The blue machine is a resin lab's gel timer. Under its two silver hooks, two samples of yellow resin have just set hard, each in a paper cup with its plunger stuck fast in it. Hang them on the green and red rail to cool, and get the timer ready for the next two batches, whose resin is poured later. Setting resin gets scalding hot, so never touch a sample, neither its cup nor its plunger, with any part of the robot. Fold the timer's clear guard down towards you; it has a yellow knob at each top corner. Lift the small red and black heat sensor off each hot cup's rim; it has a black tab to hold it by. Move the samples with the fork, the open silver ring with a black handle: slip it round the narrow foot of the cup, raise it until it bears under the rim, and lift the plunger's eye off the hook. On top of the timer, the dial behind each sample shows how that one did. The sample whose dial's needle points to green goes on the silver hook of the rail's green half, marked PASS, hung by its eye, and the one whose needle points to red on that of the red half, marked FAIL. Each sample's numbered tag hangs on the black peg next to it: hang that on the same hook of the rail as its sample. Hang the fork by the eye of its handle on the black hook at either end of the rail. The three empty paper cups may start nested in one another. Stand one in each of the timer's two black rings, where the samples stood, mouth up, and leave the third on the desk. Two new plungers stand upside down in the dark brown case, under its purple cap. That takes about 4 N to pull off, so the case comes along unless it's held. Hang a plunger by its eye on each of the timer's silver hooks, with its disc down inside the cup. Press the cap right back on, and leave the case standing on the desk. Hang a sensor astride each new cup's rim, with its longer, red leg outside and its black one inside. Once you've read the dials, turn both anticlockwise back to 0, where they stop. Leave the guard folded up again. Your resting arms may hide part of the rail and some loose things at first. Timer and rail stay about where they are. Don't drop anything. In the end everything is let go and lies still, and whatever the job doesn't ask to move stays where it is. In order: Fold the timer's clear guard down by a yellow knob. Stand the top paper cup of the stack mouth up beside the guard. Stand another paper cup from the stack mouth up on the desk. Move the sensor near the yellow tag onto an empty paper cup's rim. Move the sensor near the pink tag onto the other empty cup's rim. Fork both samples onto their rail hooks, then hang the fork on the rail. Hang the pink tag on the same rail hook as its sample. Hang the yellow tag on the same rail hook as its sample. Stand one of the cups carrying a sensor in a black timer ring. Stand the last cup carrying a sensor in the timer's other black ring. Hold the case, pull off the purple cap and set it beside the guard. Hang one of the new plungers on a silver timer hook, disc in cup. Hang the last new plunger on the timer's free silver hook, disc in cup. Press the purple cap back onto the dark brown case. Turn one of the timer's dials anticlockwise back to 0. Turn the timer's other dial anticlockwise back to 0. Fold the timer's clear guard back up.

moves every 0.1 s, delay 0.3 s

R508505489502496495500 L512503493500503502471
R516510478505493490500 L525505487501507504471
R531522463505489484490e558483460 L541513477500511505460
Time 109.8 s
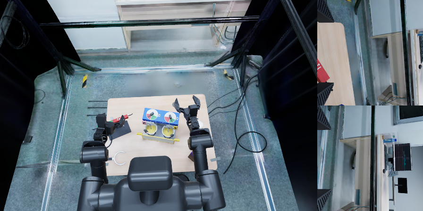C565 R537779400481526595598502519108e558776252 L425781369510556582599501487108e418779245

R536530454504486481490e565474455 L550520471500512505460
R543538451499484482487 L553529467499512503460
R541540451494483487491 L551536466497511500460e489491464
R545540454488483492494 L543543468495508497460e491490466
R544541456483484495500 L536547470495506496460
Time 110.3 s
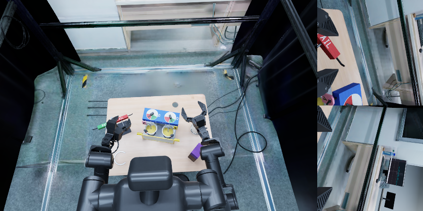C565 R547785386467522592591479537100e577769240 L442786361518556581596508473060e415778235

R543539462479485498500 L526540476496503496471
R540538465476485500500 L518532481496502496486
R533528475481489500500 L508516491498501498500e494496495
R525520484486493500500 L503506496e490498501
R512510493493497500500
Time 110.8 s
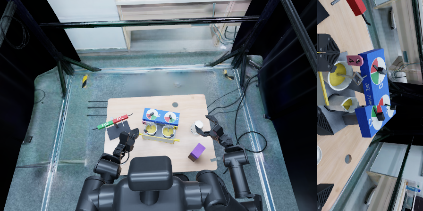C565 R565805363443547567571488569093e596755233 L460805348530558576593502462000e413774220

R505503499
hold
hold
hold
hold
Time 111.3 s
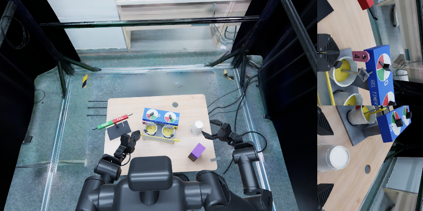C565 R573812357438557553565500576093e603749238 L461807346531559575592500462000e412773220

L502507507
L503513515
L503519517
L503520517
L502521510e493502513
L501518506e490500509
L496514490
L496508477
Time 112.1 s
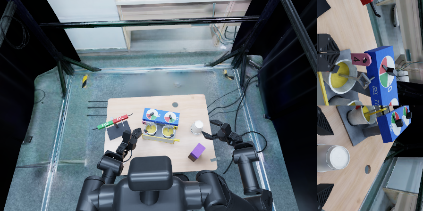C565 R573812357438558553565500576093e603749238 L463815353531558575593499462000e412775223

L493509467
L492512463
L492518463
L492523464
L492528469
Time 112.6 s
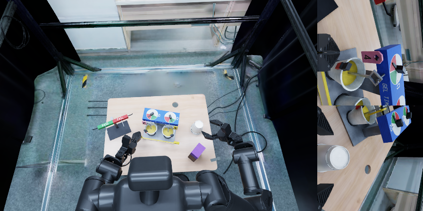C565 R573812357438558553565500576093e603749238 L461818345531557576592500462000e408772218

L493533472
L494536478
L496538481
L498532487
L500527492
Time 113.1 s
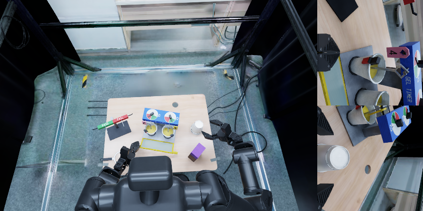C565 R573812357438558553565500576093e603749238 L458829331531558576592500462000e405765207

L501514497
L500506498
L500502498
L501502498
L501502498
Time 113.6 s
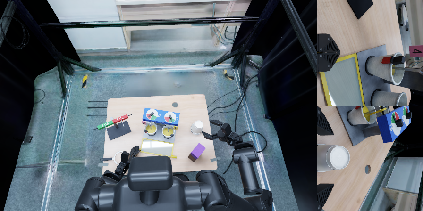C565 R573812357438558553565500576093e603749238 L457840327531559575592500462000e406765207

L500502498
L500502498
L501502498
L501502498
L500502498
L500502498
L501502498
L501502498
R494507505 L495488500
R487514510 L489475501
R482519512 L486468503
R481519513 L488470502
R482518513 L493483501
R484516512 L497494500
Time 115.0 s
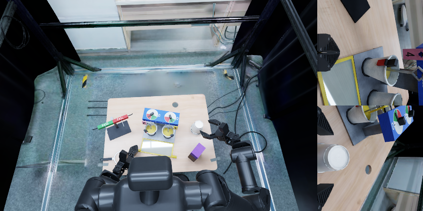C565 R570816359438558553565500576093e602751240 L455834328531559575592500462000e404764206

R490509508500500501465 L500501498
R496503503500500501465
R499500501500500500470
R499500500500500500487
R499500500500500500494
